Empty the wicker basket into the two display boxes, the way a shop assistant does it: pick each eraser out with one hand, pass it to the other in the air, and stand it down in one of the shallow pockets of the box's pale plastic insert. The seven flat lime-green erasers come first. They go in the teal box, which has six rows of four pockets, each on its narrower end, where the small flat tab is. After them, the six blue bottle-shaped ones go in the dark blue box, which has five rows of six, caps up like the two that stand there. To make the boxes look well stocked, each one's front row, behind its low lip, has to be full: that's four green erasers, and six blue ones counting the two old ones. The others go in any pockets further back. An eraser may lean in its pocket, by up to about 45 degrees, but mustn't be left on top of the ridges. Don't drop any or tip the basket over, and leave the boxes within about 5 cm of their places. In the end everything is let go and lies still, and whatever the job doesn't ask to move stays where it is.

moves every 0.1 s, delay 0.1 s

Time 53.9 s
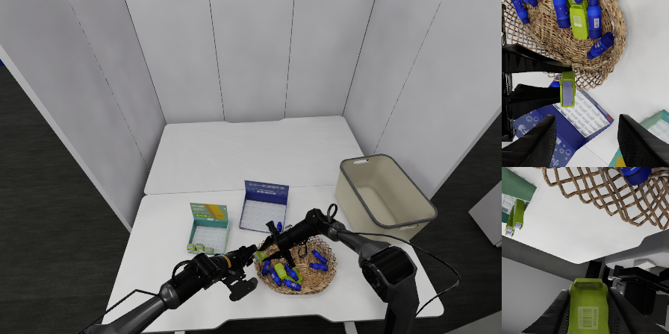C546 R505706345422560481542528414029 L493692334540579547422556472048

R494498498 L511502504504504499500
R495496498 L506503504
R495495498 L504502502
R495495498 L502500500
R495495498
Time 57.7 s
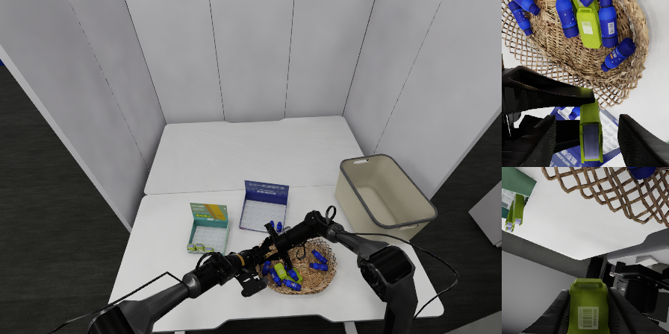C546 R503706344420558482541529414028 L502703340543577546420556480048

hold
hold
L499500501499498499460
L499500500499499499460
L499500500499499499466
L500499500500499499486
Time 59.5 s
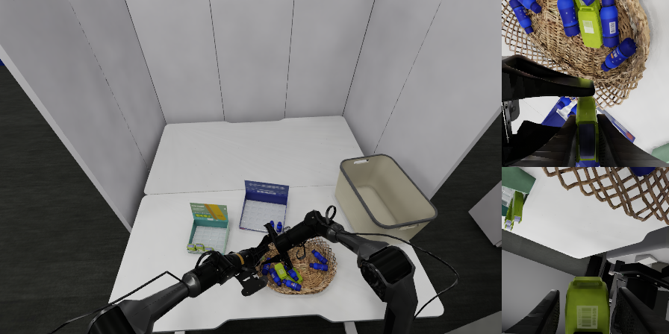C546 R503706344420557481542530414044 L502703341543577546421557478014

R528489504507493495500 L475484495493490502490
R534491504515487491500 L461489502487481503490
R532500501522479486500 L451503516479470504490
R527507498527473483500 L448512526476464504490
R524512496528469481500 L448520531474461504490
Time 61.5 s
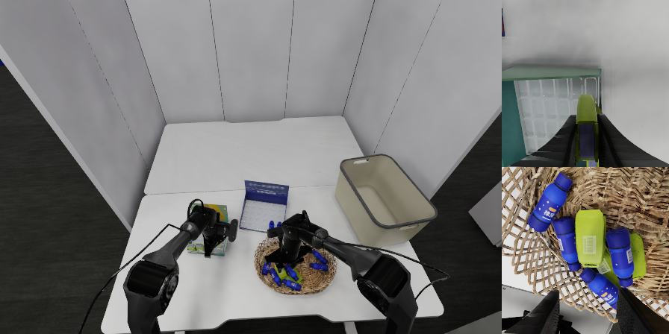C546 R526717339491599487596513526044 L464719365503599514486515402014

R502506503 L498504495
R502506503 L498504495
R502506503 L498503496
R502506503 L498503496
R502506503 L498503495
R502506503 L498503495
R502505502 L498503496
R502504501 L498503496
R501502501 L498503495
L498503495
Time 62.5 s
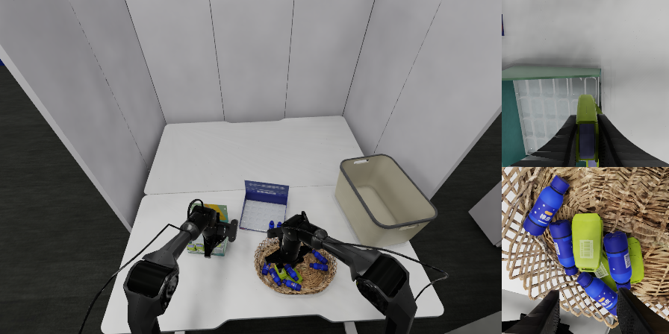C546 R526718340492599488596511527044 L464719365503599514487515402014

L498503496
L498503496
L498503496
R499508498506500498496 L497510498499499501490
R498517496512500496500 L497517500500499500490
R496526494516499495500 L497526501
R494529495517498497500 L497532500
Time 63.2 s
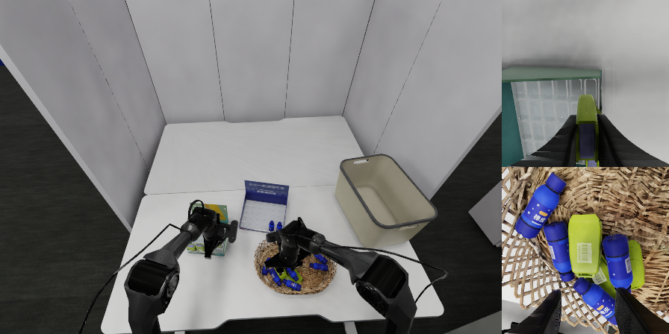C546 R526722339495600495595506529041 L464722365503599515487515402014

R494524499512499499500 L498530499
R496516502507500501500 L498526498
R497509503503501501500 L499519498
R499507502 L499515498
R500506501 L499512497
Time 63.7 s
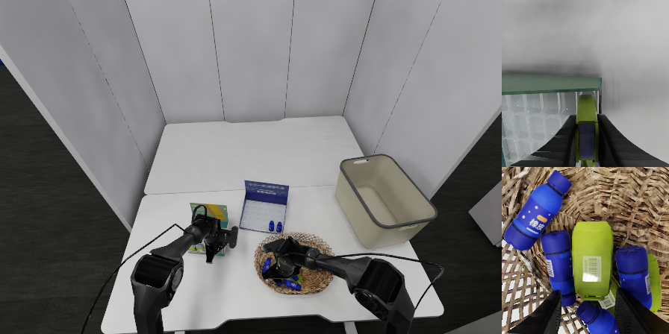C546 R525731338497600507595500532041 L463732366503599515487515402014

R501505501 L498510497
R501506501 L498507496
R501507501 L498506496
R501507501 L498504496
R501507501 L498504497
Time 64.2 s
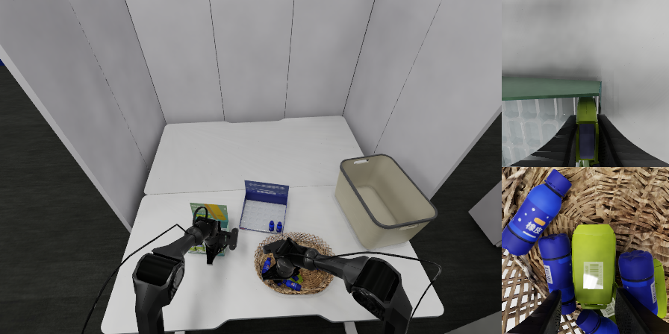C546 R525733338497600507595500532041 L463735365503599515487516402014

R501506501 L499503497
R501505501 L498503497
R501505500 L499502497
R502505500 L499502497
R502505500 L498502497
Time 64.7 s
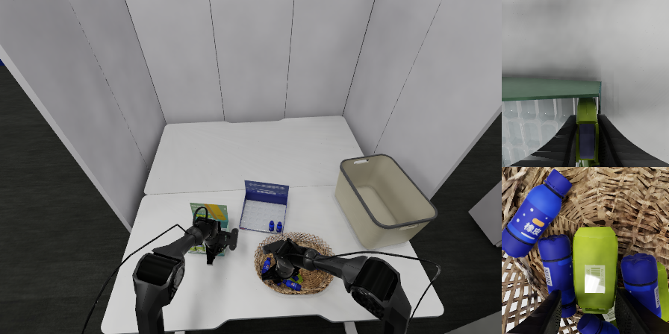C546 R524734338496600508595501532041 L463735365503599515487516402014

R502504500 L498502497
R502504500 L499502497
R502505500 L499502497
R502504500 L499502497
R502504500 L499502497
R502505500 L498502497
R502504500 L499502497
R502504500 L499502497
R502505500 L499502497
R502505500 L499502497
R502504500500501500460 L499502497499500501514
R502504500500501500460 L499502497499500501513
R502505499500501499472 L499502497499500500510
R502504499499501499474 L498501498
R503504499499501499474
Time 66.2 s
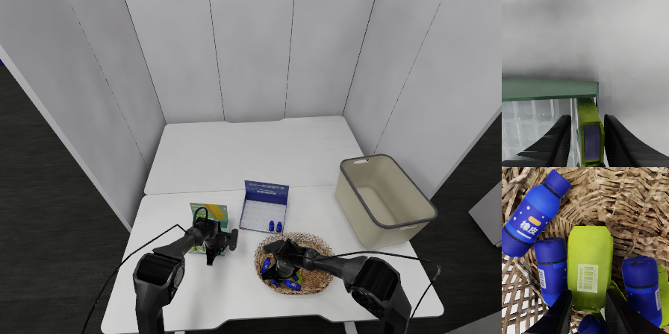C546 R524734338496600509595501532026 L463736365503599515487515402026

R503504499499501499474
R504493499 L500488499
R504482499 L500478497
R506460500 L500458494500498499500
R505440503 L502441493499496497500
R498437507499489509490 L509442489496486488500
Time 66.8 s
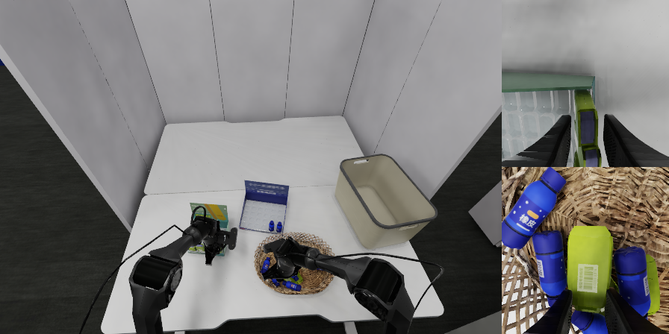C546 R525728338498600508595500532026 L463729364503599514488515402026

R492444508496478517490 L515451485492475479500
R486461507498468524490 L520464482488468473500
R481472507501463527490 L523470482486466471500
R479478508508461528490 L524472483484467471500
R478481508513462529490 L523474482482468471500
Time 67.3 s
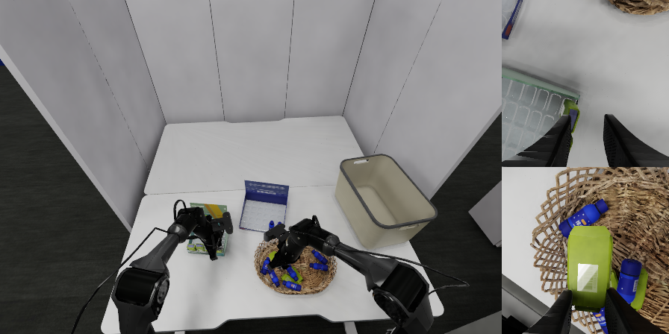C546 R522712342473596500575521562026 L469713360528596509526501404026

R479482509519464528490 L523475481479470470523
R479480510523466527490 L524474481478470470523
R479479512528469525490 L524474481477472470512
R480479512531471523490 L524473481476472470500
R482480512531476519490 L523473481475474470500
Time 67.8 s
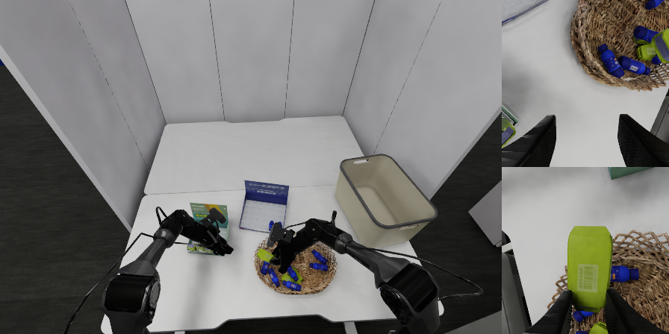C546 R514708345441580499526520595026 L477705354560580504558460429048

R484482511530480516490 L523472482474475470500
R489489509523487511490 L522474484476479472500
R492495507517492508490 L521476486478482474500
R496500505509497505490 L522483490484489480500
R498503504504500504490 L523489493488494485500
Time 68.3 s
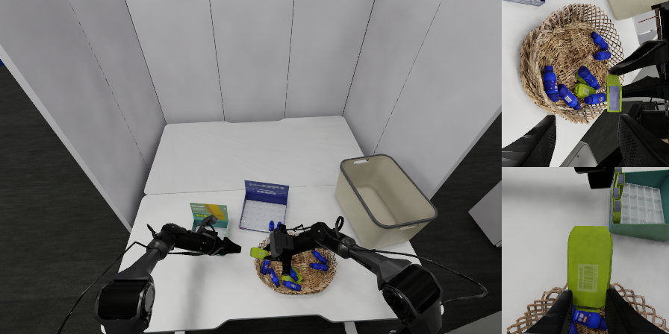C546 R508705348427568507500489599026 L484698349583555507554422469048

R499502503 L519494496493499491500
R500500503 L517499495496501495500
R500498503 L511499495498502497500
R500497503 L507498496
R500497502 L504498498
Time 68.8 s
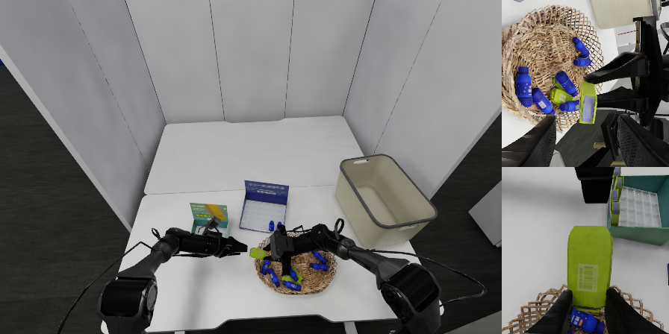C546 R508706348426567508499487599026 L489697348588547507547415478048

R500497502 L503498497
R500497502 L503498497
R500497502 L503498498
R500497502 L503498498
R500497502 L503498497
R501498501 L503498497
L503498497
